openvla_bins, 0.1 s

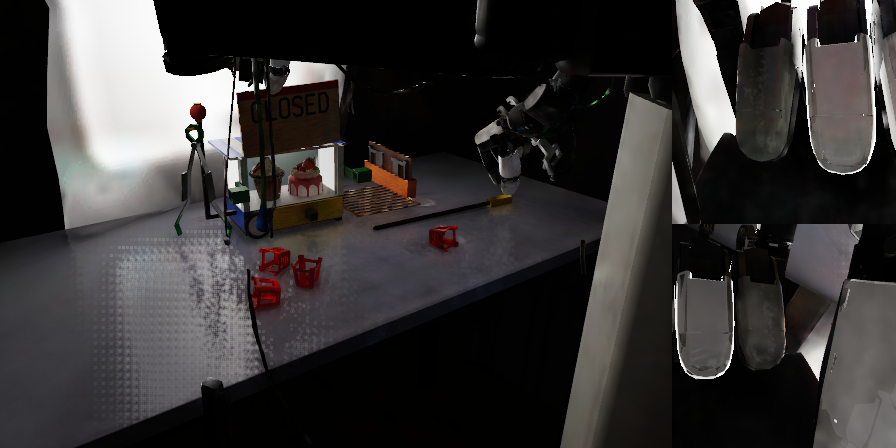R 342 -83 1139, -25 88 40, 15 45 -88, 32, tips 41 99 68, 43 41 74, 27 74 5, 41 73 -7, 56 69 -19. L -105 -227 927, 57 59 57, -46 -35 82, 4, tips 35 -88 70, 36 -58 72, 19 -74 13, 33 -75 -2, 47 -74 -14. Camera 412, 0 -92 -38

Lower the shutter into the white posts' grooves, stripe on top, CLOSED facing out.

128 128 130 131 121 123 106 128 128 128 128 128 128 128 128 128 128 128 128 128 128 128 128 128 128 128 128 128 0 128 128 128 128 128 128 128 128 128 128 128 128 128 128 128
